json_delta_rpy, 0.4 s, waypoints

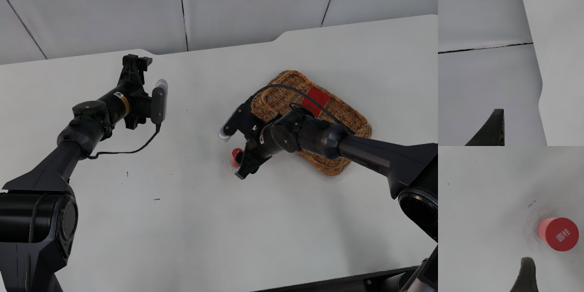R 345 -61 105, 24 25 -94, 73 -69 0, 60. L 528 144 160, 70 -39 -59, -56 21 -80, 99. Camera 17 61 917, 40 -7 -92, -17 -99 0

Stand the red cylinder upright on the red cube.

{"right": {"position": {"x": 15.9, "y": 16.9, "z": -67.6}, "rotation": {"roll": 0.3, "pitch": 0.4, "yaw": 0.5}, "grip": 0.59}, "left": {"position": {"x": -0.1, "y": -0.2, "z": 0.0}}}
